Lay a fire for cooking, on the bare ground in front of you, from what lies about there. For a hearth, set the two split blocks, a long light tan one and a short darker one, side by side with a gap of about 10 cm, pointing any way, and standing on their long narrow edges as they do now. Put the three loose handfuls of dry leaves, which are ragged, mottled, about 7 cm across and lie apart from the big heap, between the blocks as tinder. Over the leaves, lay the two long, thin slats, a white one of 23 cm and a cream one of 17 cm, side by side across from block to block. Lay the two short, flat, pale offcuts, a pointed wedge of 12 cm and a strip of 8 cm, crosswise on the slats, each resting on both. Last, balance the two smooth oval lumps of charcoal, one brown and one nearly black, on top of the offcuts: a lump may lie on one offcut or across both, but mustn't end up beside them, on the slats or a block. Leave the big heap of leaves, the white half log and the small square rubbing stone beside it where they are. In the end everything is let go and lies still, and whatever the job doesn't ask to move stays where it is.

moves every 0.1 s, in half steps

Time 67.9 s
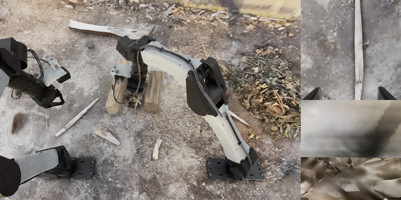C562 R480670353482598501515501599068 L415640324515597517576500435047

R498492501
R500492500
R500494500
R501494502
R501494502
R501494502
R500494500
R500494500
R500494500
R501494502
R501494502
R500494500
R500494500
R500494500
hold
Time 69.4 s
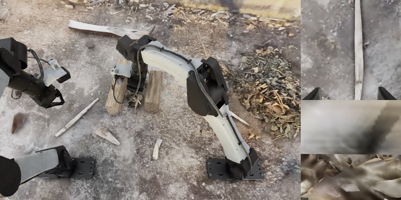C562 R480669354481598502515501599068 L415640324515597517576500435047

hold
hold
hold
R500502500499500498514
R500502500499500498514
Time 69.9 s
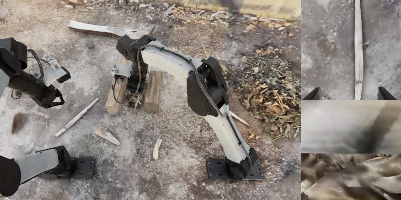C562 R480669354481598502515501599076 L415640324515597517576500435047

R500502500499500498510
hold
hold
R498504501
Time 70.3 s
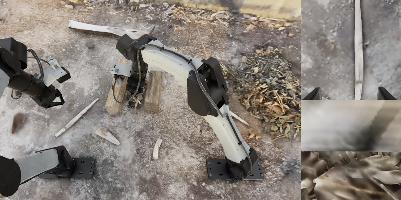C562 R480668354481598502515501599081 L415640324515597517576500435047

R500482500501500502500 L506524495
R500462500 L511548491
R500438500504500505500 L515580487
R500418500505500506500 L517592489
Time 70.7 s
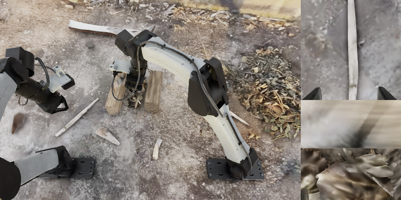C562 R479662355480598504515499599081 L417650321516598514576497435047

R528414487504504505500 L514598498507498502500
R553404479504508505500 L509598508511498504500
R604418462504518505495 L503596516513498502500
R646440455502526506495 L500592521514498504500
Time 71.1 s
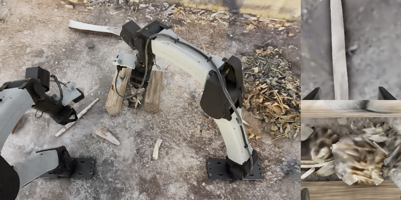C562 R489650349479598505519499598078 L419667318517598513576496435047

R668468454504532507490 L495574525514498504500
R659478465508532509490 L497560524511498504500
R649488468510530512490 L495540525511498504500
R645494466510530512490 L497532521508498504500
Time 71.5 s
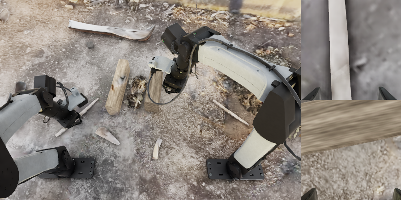C562 R519646340479597510537499593064 L419676319516597516576498435047

R648500461509528511490 L497520515505500503500
R648500458508526512490 L499512508
R648502455506522510490 L498506504
R649508453505520512490 L499506498
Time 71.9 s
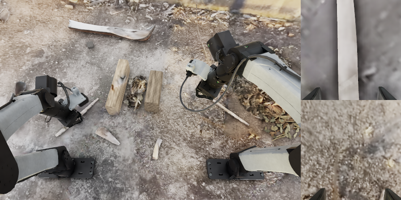C562 R547645333479596519556496583049 L419677321516597518576500435047

R648514445502518512493 L500506497498498501495
R647520438499514511500 L499508496498498501495
R631524438498508513500 L499506496498500501490
R618528442498504513500 L500504497498500501490
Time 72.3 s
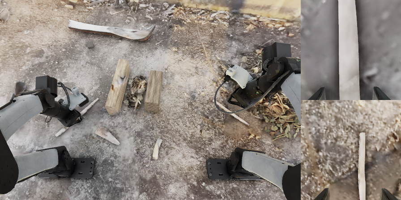C562 R575646326480595525572497570044 L419678321515597519576500435037

R580528453498494513500 L500504494497500500490
R551524462499488511500 L499504496498500501490
R513520478499482511500 L499504496498500501490
R493518485499482511500 L499504496497500500490
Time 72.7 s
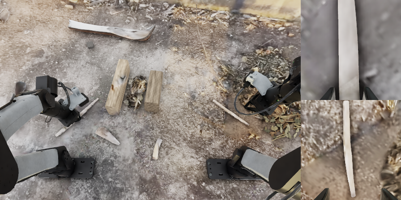C562 R587647321480594526573497569044 L419678321516597519576501435022

R482516491498486510500 L499504496497500500490
R482514491498490510500 L499504496497500500490
R484514493496494511500 L500504494497500500492
R484514493496496511500 L500504494497500500492
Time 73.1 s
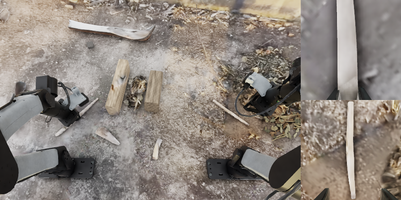C562 R586648321477594525570498572044 L419678322516597519576501435015

R486512493496498508500 L499504493497500500495
R492506496498498507500 L499504493497500500495
L499504493497500500505
L500504494
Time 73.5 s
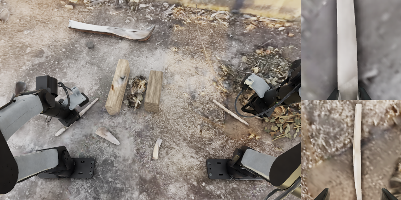C562 R585649320473594523569501573044 L419678322516597519576501435015

L500504494
L500504494
L500482494
L499460496
L504422499498510501500
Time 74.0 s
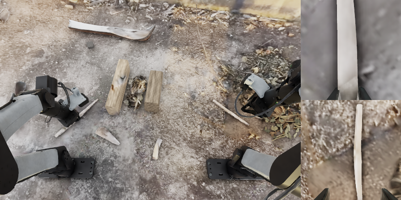C562 R585650320473593523569502573044 L419676320515597517576499435015

L509388508501520502500
L530358527504536502500
L553350528500550503500
L585364533494558502500
